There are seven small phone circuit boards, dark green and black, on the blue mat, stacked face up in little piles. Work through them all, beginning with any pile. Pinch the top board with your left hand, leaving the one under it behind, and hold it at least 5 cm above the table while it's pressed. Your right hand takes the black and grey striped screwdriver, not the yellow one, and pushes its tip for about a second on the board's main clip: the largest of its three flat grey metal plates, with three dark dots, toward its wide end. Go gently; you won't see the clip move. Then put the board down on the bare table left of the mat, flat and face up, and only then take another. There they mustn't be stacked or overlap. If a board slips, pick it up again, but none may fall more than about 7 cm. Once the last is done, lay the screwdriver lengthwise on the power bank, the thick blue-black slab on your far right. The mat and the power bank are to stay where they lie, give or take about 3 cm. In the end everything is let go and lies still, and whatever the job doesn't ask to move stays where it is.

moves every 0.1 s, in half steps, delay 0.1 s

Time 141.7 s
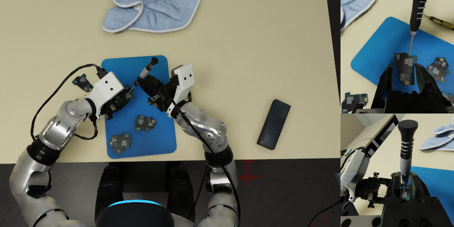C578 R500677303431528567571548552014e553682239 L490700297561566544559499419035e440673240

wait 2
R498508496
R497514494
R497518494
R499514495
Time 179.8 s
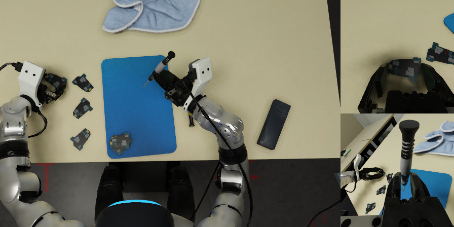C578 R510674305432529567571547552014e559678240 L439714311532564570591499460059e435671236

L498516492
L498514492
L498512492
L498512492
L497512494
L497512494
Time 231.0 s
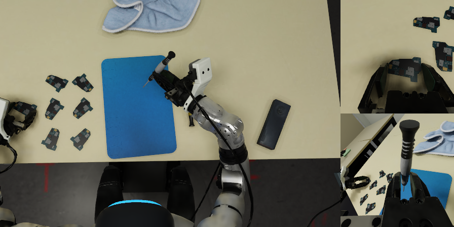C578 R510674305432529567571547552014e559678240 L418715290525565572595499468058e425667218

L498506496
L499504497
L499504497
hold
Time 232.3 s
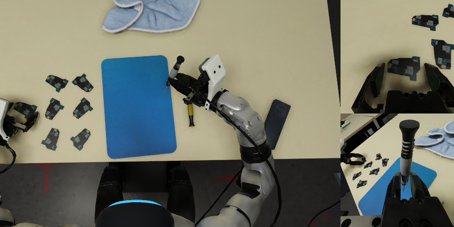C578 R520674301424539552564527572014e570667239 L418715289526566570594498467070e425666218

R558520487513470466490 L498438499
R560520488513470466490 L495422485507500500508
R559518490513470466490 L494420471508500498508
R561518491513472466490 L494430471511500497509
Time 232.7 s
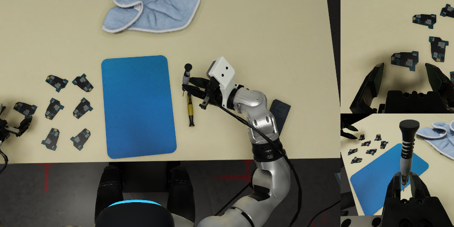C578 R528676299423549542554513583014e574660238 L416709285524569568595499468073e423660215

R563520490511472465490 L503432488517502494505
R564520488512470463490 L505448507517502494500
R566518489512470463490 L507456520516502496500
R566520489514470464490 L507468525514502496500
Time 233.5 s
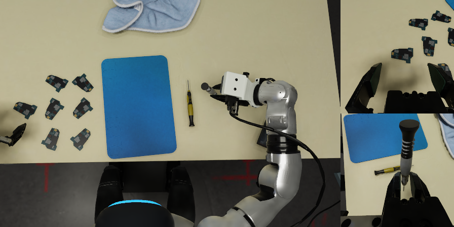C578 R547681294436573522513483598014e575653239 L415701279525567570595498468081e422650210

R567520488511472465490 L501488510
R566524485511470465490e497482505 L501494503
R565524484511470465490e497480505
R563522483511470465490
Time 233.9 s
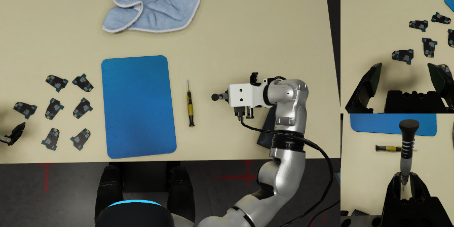C578 R556683292447583517493475597014e574651240 L415700280525566571595499467081e422649210

R564524481510470467490
R566522482511472465490
R568524482509472464490
R567524481509472464490
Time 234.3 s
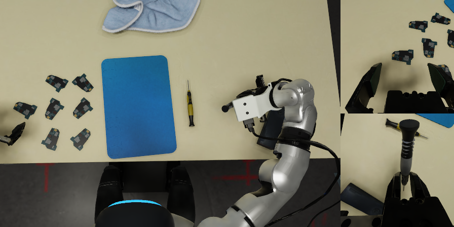C578 R566686289463592515465471589014e572648242 L415700280525566571594499467081e422649210

R568524482509472464490
R567526481509470464490
R565526480509470464490
R567526476508470463490
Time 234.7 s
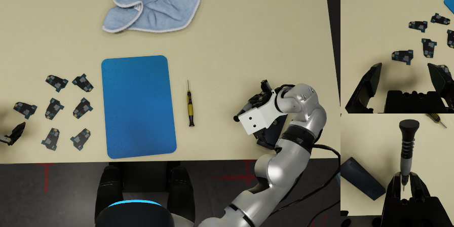C578 R575689288479596518443473578014e570647245 L415700280525566571594499467081e422649210

R567528476505470464490
R568530474503470463490
R569532473503470463490
R568532474503470463490
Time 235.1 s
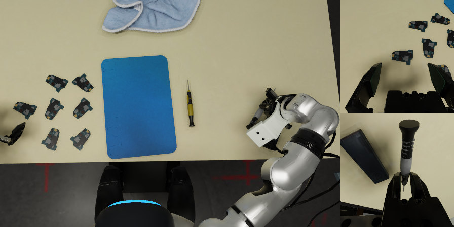C578 R585692286494597523425480563014e572643242 L415700280525566571594499467081e422649210

R565530480508470463490
R558532483507470465490
R556528486509474468490
R544524491507480476490
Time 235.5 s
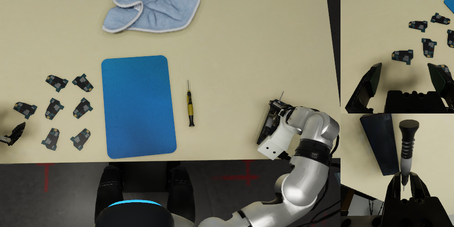C578 R594696282508596528412494547014e577642235 L415700280525566571594499467081e422649210

R539522492504492484490
R533522491501500491490
R531520490499504495490
R529518489
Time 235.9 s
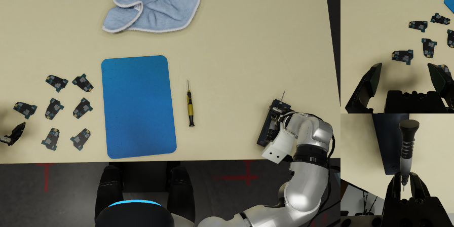C578 R597700282512594531408498539014e579643232 L415700280525566571594499467081e422649210

R530518487498504496490
R531518486498504496490
R531518486499506495490
R530516487499506495490
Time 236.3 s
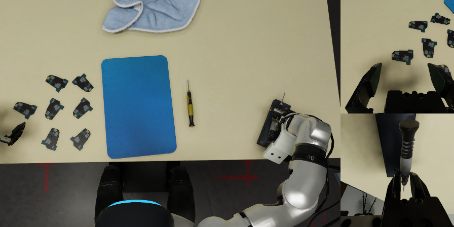C578 R599702282511594532408498539014e578644233 L415700280525566571594499467081e422649210

R525512489498506496490
R522506490498504496490
R520504489498504496490
R518502489498504496490
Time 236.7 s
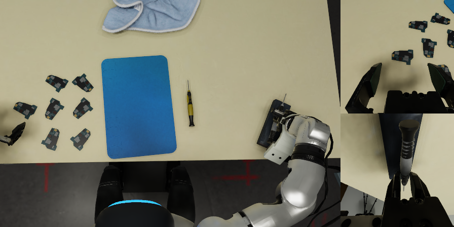C578 R601704281512594532408498539014e578645234 L415700280525566571594499467081e422649210

R518500489499506495490
R518500489498506496490
R513502494
R506502497
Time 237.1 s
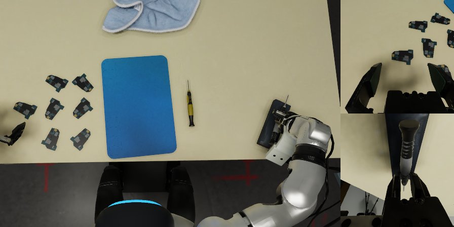C578 R602704280513594531409500541014e578645233 L415700280525566571594499467081e422649210

R505502496
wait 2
R498506499
R498512499
R500510500
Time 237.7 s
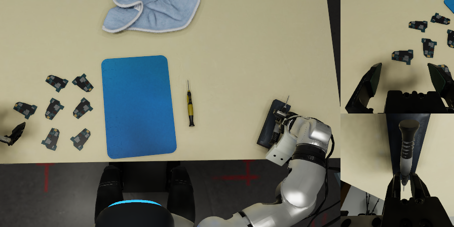C578 R603704280514594530409500541014e578645234 L415700280525566571594499467081e422649210

R495512504
R495514504
R496518502
R496518502
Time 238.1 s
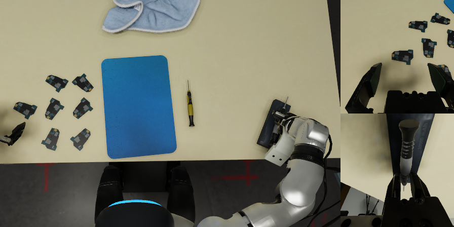C578 R603706280514594530409501541014e578646234 L415700280525566571594499467081e422649210

R499518502
R498516503
R497518501
R497520498
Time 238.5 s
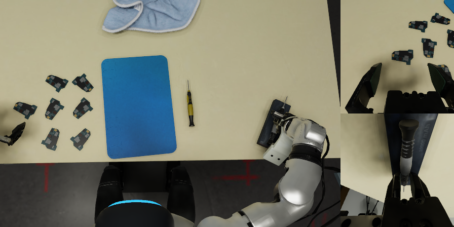C578 R603708280515594531409500541014e578647234 L415700280525566571594499467081e422649210

R500500500500500500490
R500500500500500500490
hold
hold
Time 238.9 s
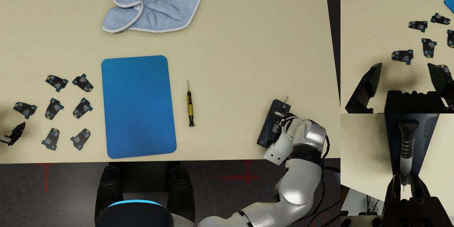C578 R604708281515593532409500542014e578647234 L415700280525566571594499467081e422649210

R498502499500500500527
R498502499500500500527
R497502501499500502521
hold
hold
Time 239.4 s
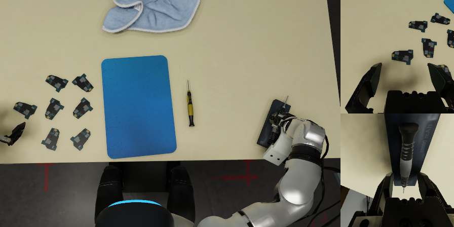C578 R603709281515594532409500542038e578647234 L415700280525566571594499467081e422649210

hold
hold
R500474500501500498506
R500450500500500500506
R497418501500498500519
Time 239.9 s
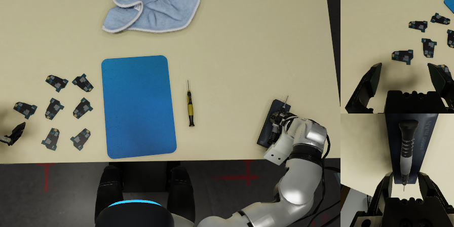C578 R604706281516594532409501542042e578646234 L415700280525566571594499467081e422649210

R493402500499498502516
R502432492497500501509
R502474489
R502502492
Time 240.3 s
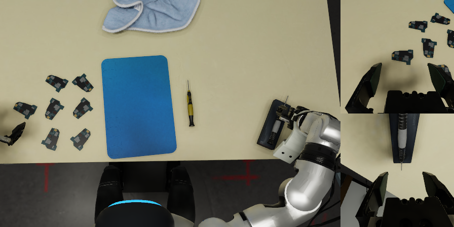C578 R603692282515593533409500541059e578640233 L415700280525566571594499467081e422649210

hold
hold
hold
hold
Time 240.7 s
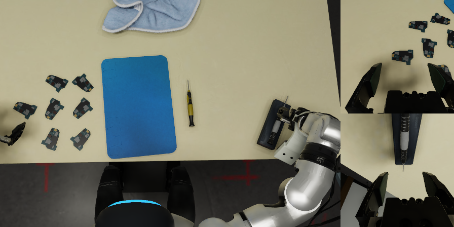C578 R604692281515594532409500542059e577640234 L415700280525566571594499467081e422649210

hold
hold
hold
hold
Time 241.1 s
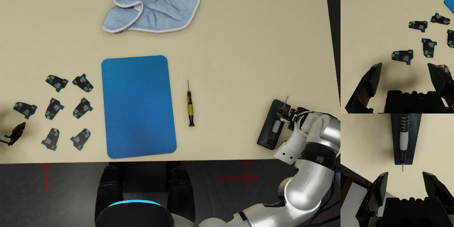C578 R603692281515594532409500541059e577640234 L415700280525566571594499467081e422649210

hold
hold
hold
hold
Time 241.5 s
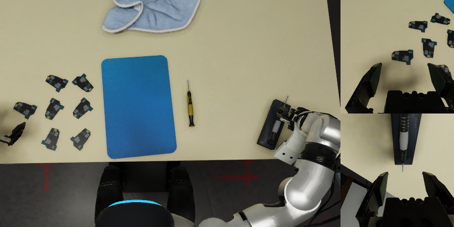C578 R603692281515594532409500541059e577640234 L415700280525566571594499467081e422649210

hold
hold
hold
hold
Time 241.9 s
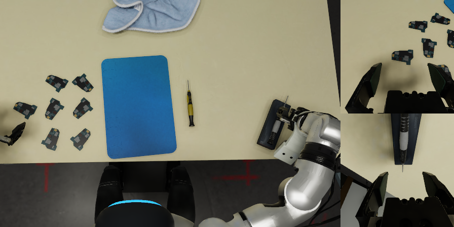C578 R603692281515594532409500541059e577640234 L415700280525566571594499467081e422649210

done
